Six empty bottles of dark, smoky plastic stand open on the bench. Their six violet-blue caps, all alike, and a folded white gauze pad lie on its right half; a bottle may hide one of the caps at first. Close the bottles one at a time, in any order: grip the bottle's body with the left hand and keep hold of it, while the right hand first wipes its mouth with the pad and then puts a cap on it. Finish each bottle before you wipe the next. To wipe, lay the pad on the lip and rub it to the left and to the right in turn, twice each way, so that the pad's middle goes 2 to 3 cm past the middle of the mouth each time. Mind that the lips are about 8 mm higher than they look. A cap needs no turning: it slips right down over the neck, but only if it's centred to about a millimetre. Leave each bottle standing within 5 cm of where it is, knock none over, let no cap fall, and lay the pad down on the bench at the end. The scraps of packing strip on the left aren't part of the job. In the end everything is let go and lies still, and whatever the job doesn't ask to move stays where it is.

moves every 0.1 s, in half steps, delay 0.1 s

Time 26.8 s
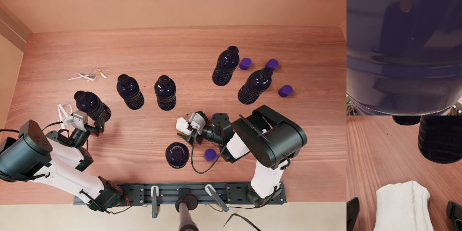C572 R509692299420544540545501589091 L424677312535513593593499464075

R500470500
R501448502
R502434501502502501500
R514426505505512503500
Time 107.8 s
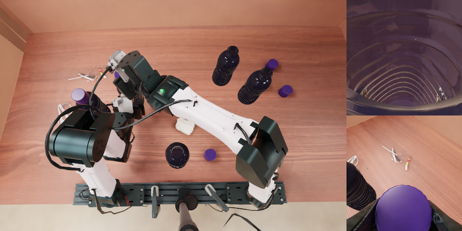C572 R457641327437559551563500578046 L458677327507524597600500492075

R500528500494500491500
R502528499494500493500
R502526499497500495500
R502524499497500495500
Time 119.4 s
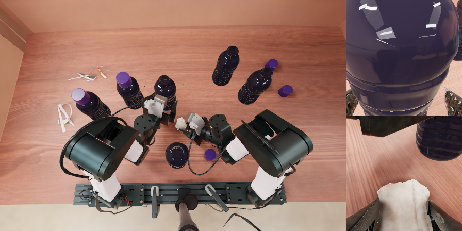C572 R509692299424548543549500587046 L494673322540520590591500460091

R501500502500500500492 L497528513497500503500
R501500502500500500492 L495528512
R509488496500500500495 L495532512495500503500
R520476489500500500495 L494528510495500503500
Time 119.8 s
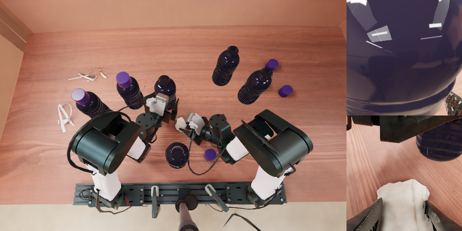C572 R509692299424549543549501587044 L495674325540519590591500459091

R530454482502500501506 L493526506
R541436477 L490526503495500503500
R541428481505500503500 L490526501493500504500
R534424489507500504500 L490526501493500504500
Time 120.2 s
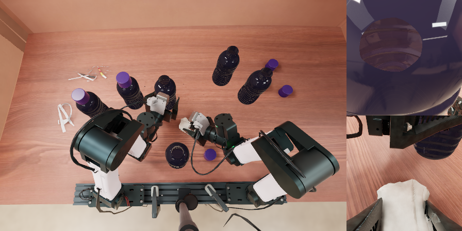C572 R515685297425550543551502586044 L495674325540518590591500459091

R525420502508504506500 L490524501493500504500
R520418513508506506500 L492522500495500503500
R511432518508506506500 L496516499
R504418530510508508500 L498510499
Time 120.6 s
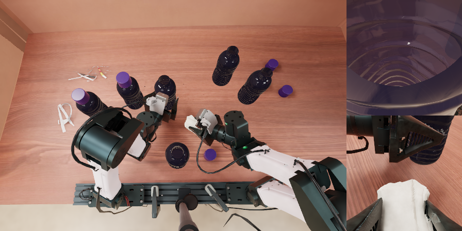C572 R519676297426550546554502584044 L494676326540520589591500459091

R504412530508510506500
R504408532510512506500
R501400537512516505500
R499404537507518504500
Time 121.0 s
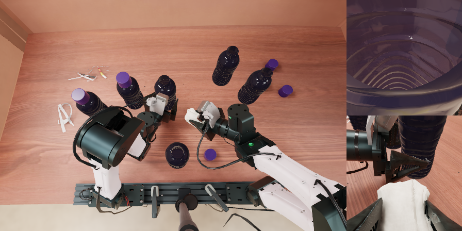C572 R519663301427548549557502582044 L494677326540521589591500459091

R498398540507520504500
R497420528507514504500
R493420522507514504500
R492418519505514503500
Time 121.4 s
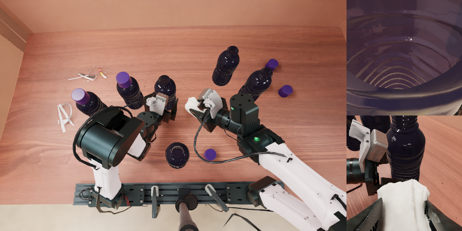C572 R518652306431548554563502578044 L494677326540521589591500459091

R490398523507516504500
R495412520510514506500
R496412518509514504500
R495414514504516501500
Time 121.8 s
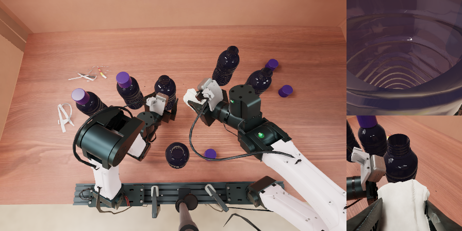C572 R517642308434548558566501575044 L494677326540521589591500459091

R492396517507518502500
R496416516507514504500
R489440515504516501500
R479458514499516498500
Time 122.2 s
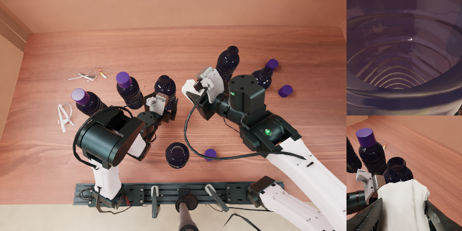C572 R515629310438548562571501570044 L494677326540521589591500459091

R481466513499514498500
R487486514502512499500
R492504510502510501500
R489514507502506501500
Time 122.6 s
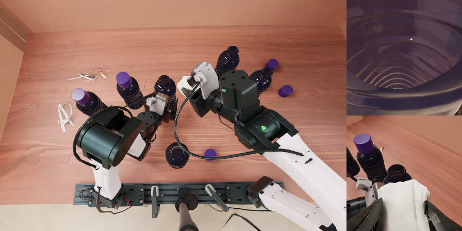C572 R512627311441549564574500568044 L494677326540521589591500459091

R490520503
R496524499
R497532497495504497500
R497532497
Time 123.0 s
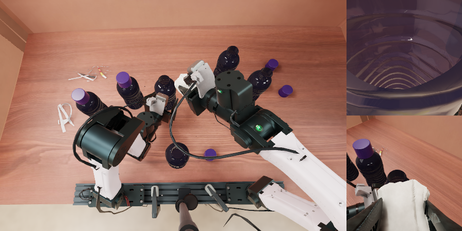C572 R510627313441547566574500567044 L494677326540521589591500459091

R495536495
R495538495
R497534497
R501528496
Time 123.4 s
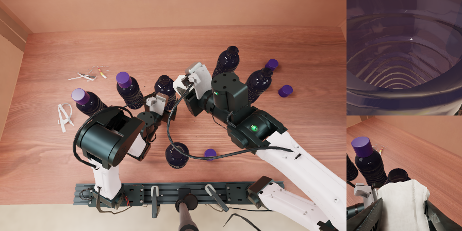C572 R508630313441547566575500567044 L494677326540521589591500459091

R503522495
R503520495
R503518495
R502518493
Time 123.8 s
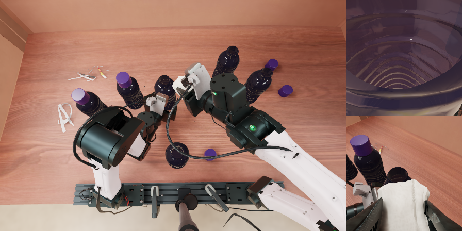C572 R508631313442548566575500566044 L494677326540521589591500459091

R501514496
R501506498
hold
hold
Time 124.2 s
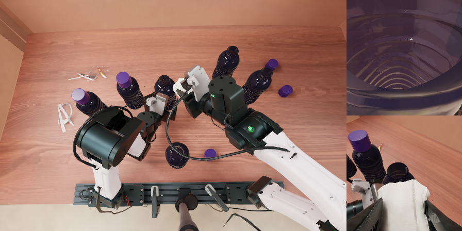C572 R508633312443549566575500566044 L494677326540521589591500459091

hold
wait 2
R480484518502498501500 L499500498498500501495
R462472537505498503500 L499500498498500501495
R454464547505500505500 L500500500500500500490
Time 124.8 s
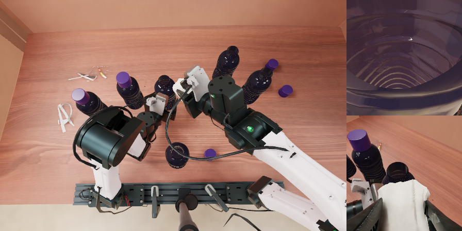C572 R507634314443550565575500566044 L494677325540521589591500459087

R447460557508500506500 L500498500500500500490
R442466563507500504500 L500498500500500500490
R456476547 L502498499500500500490
R463488541 L500498500499500498490
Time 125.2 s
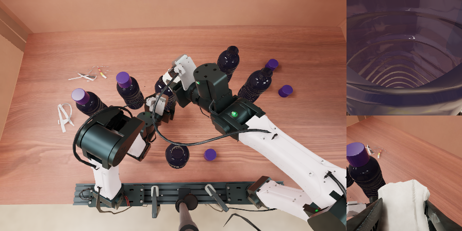C572 R499633322442549565575500566044 L494677325540521589591500459077

R464490538505502505500 L502496499500500500490
R471510532503502503500 L502498499500500500495
R482534519498500499500 L500496500499500498495
R493530512 L502500499499500498495
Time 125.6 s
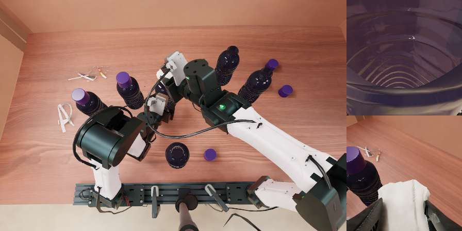C572 R495636326442547566575500566044 L494677325540521589591500459076

R498530507 L502502499500500500505
R491516506500500500500
R484502508
R473498507500500500500
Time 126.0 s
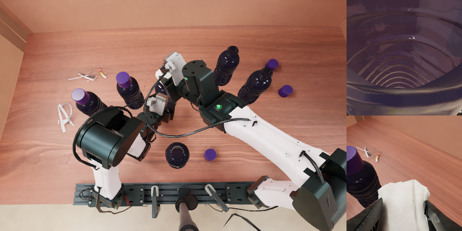C572 R494637326442547566575500566044 L494677325540521589591500459076

R463494508
R454494506
R452496506
R461496508
